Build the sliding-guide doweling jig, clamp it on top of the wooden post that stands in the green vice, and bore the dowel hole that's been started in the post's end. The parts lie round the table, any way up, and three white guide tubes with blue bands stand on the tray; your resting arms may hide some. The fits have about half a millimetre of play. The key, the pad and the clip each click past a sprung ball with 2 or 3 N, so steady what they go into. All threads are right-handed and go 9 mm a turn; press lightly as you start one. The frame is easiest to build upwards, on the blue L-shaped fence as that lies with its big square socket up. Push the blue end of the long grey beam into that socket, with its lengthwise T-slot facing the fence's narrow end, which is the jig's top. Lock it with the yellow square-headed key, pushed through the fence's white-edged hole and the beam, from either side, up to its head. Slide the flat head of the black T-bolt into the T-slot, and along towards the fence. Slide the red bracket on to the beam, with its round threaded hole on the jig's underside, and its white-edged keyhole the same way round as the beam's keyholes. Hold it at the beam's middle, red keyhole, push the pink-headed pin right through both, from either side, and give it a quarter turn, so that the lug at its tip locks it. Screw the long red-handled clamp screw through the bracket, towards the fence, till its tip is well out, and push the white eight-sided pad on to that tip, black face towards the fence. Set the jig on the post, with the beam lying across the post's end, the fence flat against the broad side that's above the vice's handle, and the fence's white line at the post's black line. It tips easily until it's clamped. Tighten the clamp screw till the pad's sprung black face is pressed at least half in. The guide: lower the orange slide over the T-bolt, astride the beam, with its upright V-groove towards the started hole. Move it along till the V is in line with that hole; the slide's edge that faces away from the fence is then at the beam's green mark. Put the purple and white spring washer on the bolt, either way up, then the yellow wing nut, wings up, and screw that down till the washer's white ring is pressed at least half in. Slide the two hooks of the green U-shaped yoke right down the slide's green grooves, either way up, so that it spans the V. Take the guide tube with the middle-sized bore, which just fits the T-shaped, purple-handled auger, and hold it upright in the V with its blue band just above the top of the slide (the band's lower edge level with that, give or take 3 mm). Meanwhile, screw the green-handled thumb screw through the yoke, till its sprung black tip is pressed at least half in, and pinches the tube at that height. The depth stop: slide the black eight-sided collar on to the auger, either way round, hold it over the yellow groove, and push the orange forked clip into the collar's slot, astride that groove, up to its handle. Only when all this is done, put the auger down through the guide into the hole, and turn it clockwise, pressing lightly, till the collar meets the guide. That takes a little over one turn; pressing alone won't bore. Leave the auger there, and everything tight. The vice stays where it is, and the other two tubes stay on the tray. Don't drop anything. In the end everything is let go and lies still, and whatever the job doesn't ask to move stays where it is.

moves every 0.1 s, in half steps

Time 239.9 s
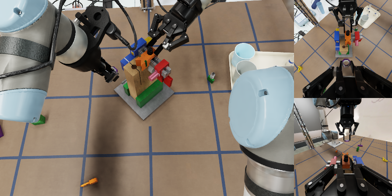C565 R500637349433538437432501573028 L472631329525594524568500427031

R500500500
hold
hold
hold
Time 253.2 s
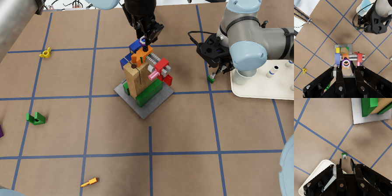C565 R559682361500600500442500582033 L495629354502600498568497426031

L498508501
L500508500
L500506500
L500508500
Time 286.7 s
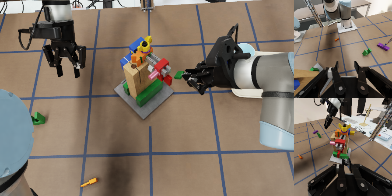C565 R526649336436566538552501585017 L428659339499573432401509512056

L302618451434456513500
L305616452436458512500
L306616454436460509500
L326610455442464507500
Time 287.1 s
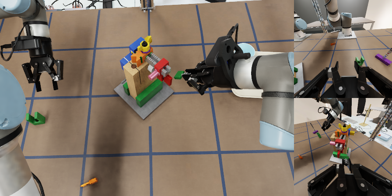C565 R526649336436566538552501585017 L405673334509553416400504492056

L344604457447468504500
L383592458459476503500
L416584457471484500500
L450568461481490501500
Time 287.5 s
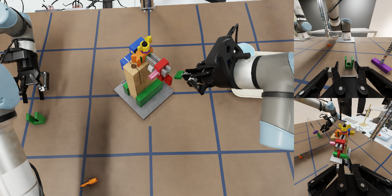C565 R526649336436566538552501585017 L389685329518537409402501480056

L472556466490494499500
L488538474496496501500
L493524483
L498514489
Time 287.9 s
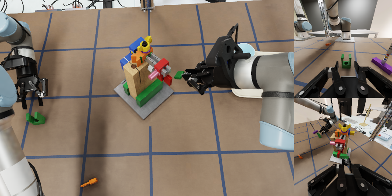C565 R526649336436566538552501585017 L387690326520534408402500479056

L498508494
L499504496
hold
hold
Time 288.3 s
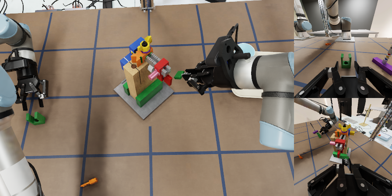C565 R526649336436566538552501585017 L387691325520534408402500478056

hold
L498496501
L499496503
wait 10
L502506492497504499500
L503510483497506499500
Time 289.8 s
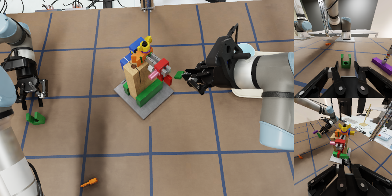C565 R526649336436566538552501585017 L387691326520534408402500479056

L506520470497508499500
L508528458499510498500
L508526458500508500500
L508522461
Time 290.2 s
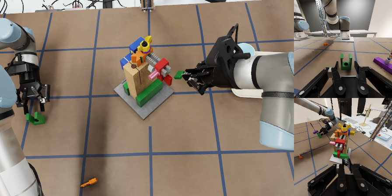C565 R526649336436566538552501585017 L388694321517533407402500482056

L506516470
L503512476
L502506484500502500460
L502504492500500500460
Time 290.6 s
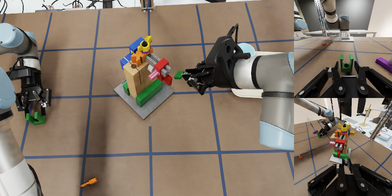C565 R526649336436566538552501585017 L388695318516533407401500483056

L499500496500500500460
hold
L499498498500500500460
L499498498502500499460
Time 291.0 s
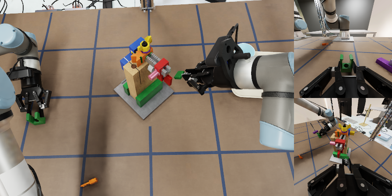C565 R526649336436566538552501585017 L388695318516533407401500483041

L499498498502500499460
L500500500502500499460
hold
hold
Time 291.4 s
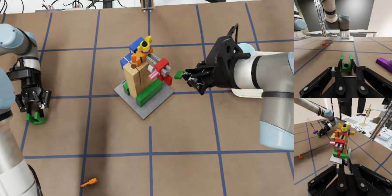C565 R526649336436566538552501585017 L388695318516534407401500483041

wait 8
L499488498
L499476498
L500442500
L500410500
L514394503502498521490
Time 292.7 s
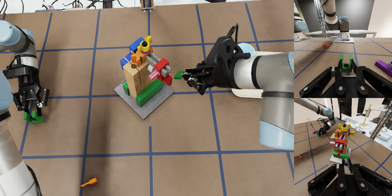C565 R526649336436566538552501585017 L388690318516534407401500483041

L527386508506494542490
L567386518514488572490
L603388528520482599490
L640392534531472619490
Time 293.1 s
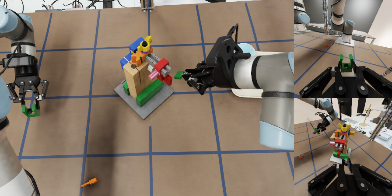C565 R526649336436566538552501585017 L395676320510542410405476478041

L666394541539464630490
L683394544546454635490
L692394548554448635490
L698394549561438628490
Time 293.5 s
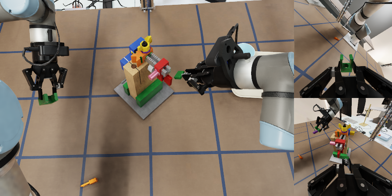C565 R526649336436566538552501585017 L416664325496559419437436457041

L699394550566432622490
L702392551572424613490
L702392551576420603490
L702392551581414593490
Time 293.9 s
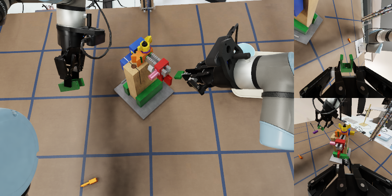C565 R526649336436566538552501585017 L439651332484575436489434426041

L702392551583410582490
L696394550583406570490
L692398548582406558490
L672410542573414545490
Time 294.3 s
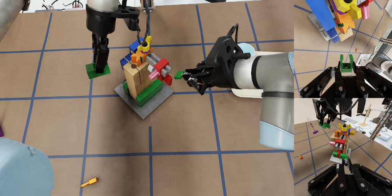C565 R526649336436566538552501585017 L463639338478588457537467413041

L654422537564422535490
L628442530552438523490
L607462527540450517490
L577494518525466509490
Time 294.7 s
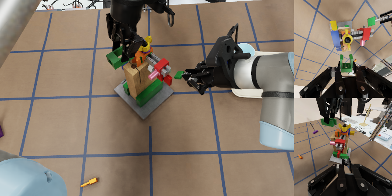C565 R526649336436566538552501585017 L479631342477593472563492423041

L552518513516480506490
L532528508508488502490
L518532505504494502490
L510528501
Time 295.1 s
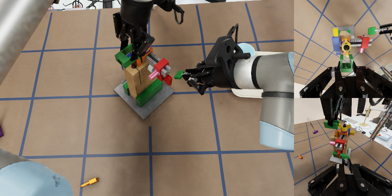C565 R526649336436566538552501585017 L483633343477594476568498427041

L504520499
L503514498
L502508499
L502506499
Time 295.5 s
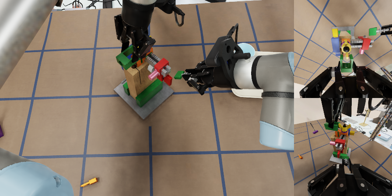C565 R526649336436566538552501585017 L484634343477594476568498427041

L502504499
L502504499
L502504499
L502504499
L502504499
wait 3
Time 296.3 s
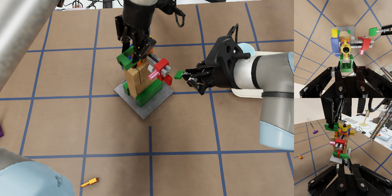C565 R526649336436566538552501585017 L484635343477594475568498427041

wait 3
L499500503
hold
L498502504502500499490
L498504504
L498504504
L498502504
hold
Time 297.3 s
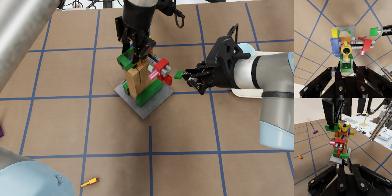C565 R526649336436566538552501585017 L484636343477594475568498427041

L499496503
L499496503
L499496503
L499496503
L499496503
L499496503
L500496500
L500496500
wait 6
L500500500501500497490
hold
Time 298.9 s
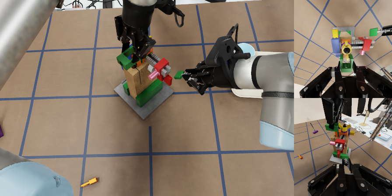C565 R526649336436566538552501585017 L484635344477594476568498427041

L500504500
L500506500
L500506500
L500508500
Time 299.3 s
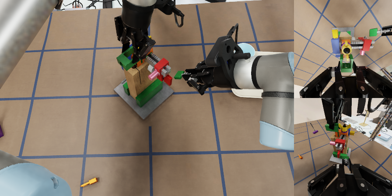C565 R526649336436566538552501585017 L484636344478595476568498427041

L500508500
L500508500
L500508500
L500508500
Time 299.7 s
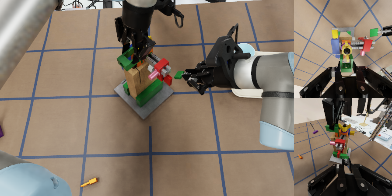C565 R526649336436566538552501585017 L484637344478595476568497427041

L500506500
L499508498
L500508500
L500508500
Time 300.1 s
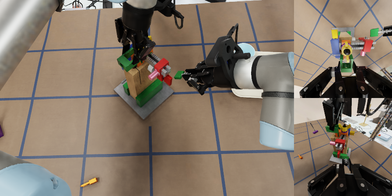C565 R526649336436566538552501585017 L484638344478595476568497427041

L500508500
L500508500
L500508500
L500510500
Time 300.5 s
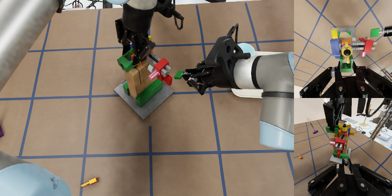C565 R526649336436566538552501585017 L484638344478595476568497427041

L500510500
L500510500
L500510500
L500508500
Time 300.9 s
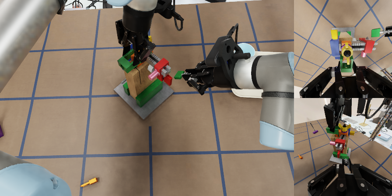C565 R526649336436566538552501585017 L484639344478595476568497427041

L500508500
L500510500
L500510500
L500510500
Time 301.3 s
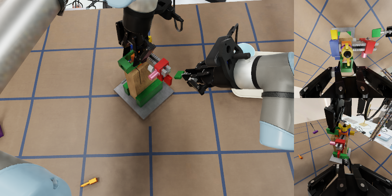C565 R526649336436566538552501585017 L484640344478595476568497427041

L500510500
L500510500
L500510500
L500508500
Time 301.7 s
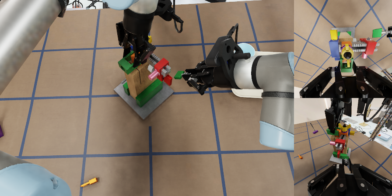C565 R526649336436566538552501585017 L484641344478595476568497427041

L500508500
L500508500
L500508500
L500508500
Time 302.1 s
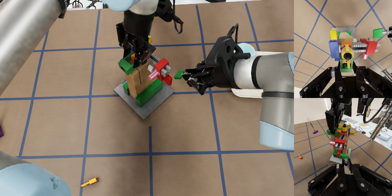C565 R526649336436566538552501585017 L484642344478595476568497427041

L500508500
L500510500
L500508500
L500510500
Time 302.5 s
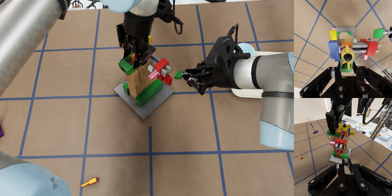C565 R526649336436566538552501585017 L484643344478595476568497427041

L500510500
L500508500
L500506500
L500500500
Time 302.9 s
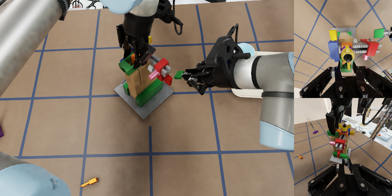C565 R526649336436566538552501585017 L484643344478595477568497427041

hold
L500498500
hold
L500498500500500500514
L500500500500500500514
L500500500500500500514
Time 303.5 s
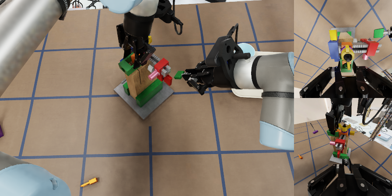C565 R526649336436566538552501585017 L484643344478595476568497427041

L500500500500500500514
L500500500500500500514
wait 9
L502488503
L506478506
